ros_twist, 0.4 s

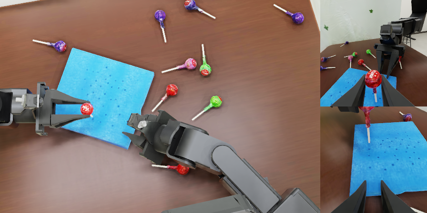R 317 61 30, 49 67 -56, 81 -58 1, 23. L 362 142 105, -21 -98 -7, -97 22 -8, 24. Camera 107 43 1055, 23 -5 -97, -22 -98 0

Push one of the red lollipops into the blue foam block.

right_twist: {linear: {x: 0.003, y: -0.004, z: -0.003}, angular: {x: -0.02, y: 0.03, z: -0.01}}
right_gripper: {position: 0.024}
left_twist: {linear: {x: 0.000, y: 0.000, z: -0.005}, angular: {x: 0.00, y: 0.00, z: 0.00}}
left_gripper: {position: 0.000}
